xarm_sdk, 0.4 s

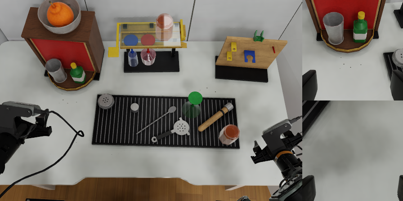R 247 -436 89, 66 -6 -74, 38 -83 40, 80. L 275 302 260, 81 -11 -57, -14 -99 -1, 71. Camera -2 -38 1001, 39 0 -92, 0 -100 0
right.set_servo_cartesian([246.8, -435.8, 89.0, 151.5, -32.0, 40.8])
right.set_gripper_position(678)
left.set_servo_cartesian([275.5, 301.8, 259.7, -179.4, -55.3, -8.4])
left.set_gripper_position(603)

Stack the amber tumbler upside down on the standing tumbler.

right.set_servo_cartesian([229.1, -376.3, 67.4, 167.2, -47.6, 38.6])
right.set_gripper_position(679)
left.set_servo_cartesian([275.0, 301.5, 258.9, -179.6, -55.1, -8.4])
left.set_gripper_position(610)
